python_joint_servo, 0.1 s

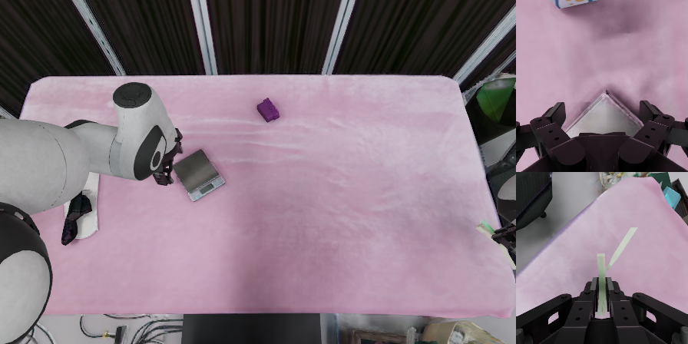R joints 2 9 -40 -137 10 143 37, 399 -556 130, 0 0 -100, -81 59 0, 8. L joints 8 26 -9 -125 9 150 -135, 557 237 35, -1 0 -100, 99 -12 -1, 85. Camera 220 -14 861, 38 2 -93, 7 -100 0
right.servo_j([0.040, 0.164, -0.692, -2.385, 0.169, 2.504, 0.648])
right.gripper.move(0.008)
left.servo_j([0.143, 0.462, -0.160, -2.180, 0.153, 2.627, -2.364])
left.gripper.move(0.085)

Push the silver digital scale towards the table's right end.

right.gripper.move(0.000)
left.servo_j([0.131, 0.507, -0.150, -2.161, 0.164, 2.653, -2.386])
